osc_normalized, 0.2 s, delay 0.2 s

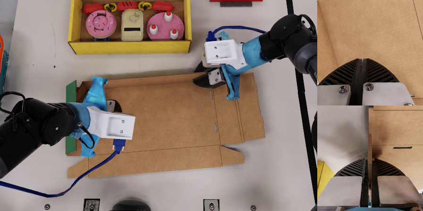R 383 -127 167, -6 63 -77, -100 -8 1, 2. L 278 77 201, 27 -32 -91, -92 19 -34, 0. Camera 122 -29 834, 27 1 -96, 0 -100 -1

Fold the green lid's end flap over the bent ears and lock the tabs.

[-0.046, 0.003, 0.008, 0.000, 0.004, 0.075, 1.00, 0.010, -0.009, -0.095, 0.000, 0.000, 0.000, 1.00]
